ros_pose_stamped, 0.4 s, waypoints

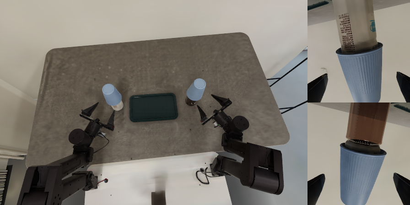R 310 -281 134, 88 48 -9, -48 86 -16, 87. L 324 208 135, 88 -47 -9, 48 87 14, 87. Camera 28 -10 867, 38 -2 -92, -10 -100 -1
right_pose: {position: {x: 0.3098, y: -0.2808, z: 0.1336}, orientation: {x: -0.239, y: 0.697, z: 0.112, w: 0.666}}
right_gripper: {position: 0.0867}
left_pose: {position: {x: 0.3238, y: 0.2076, z: 0.1349}, orientation: {x: 0.228, y: 0.700, z: -0.119, w: 0.666}}
left_gripper: {position: 0.0872}

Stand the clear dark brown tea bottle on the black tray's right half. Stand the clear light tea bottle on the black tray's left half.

right_pose: {position: {x: 0.3074, y: -0.2801, z: 0.1330}, orientation: {x: -0.507, y: 0.538, z: -0.165, w: 0.653}}
right_gripper: {position: 0.0878}
left_pose: {position: {x: 0.3214, y: 0.2070, z: 0.1330}, orientation: {x: 0.493, y: 0.552, z: 0.159, w: 0.654}}
left_gripper: {position: 0.0878}
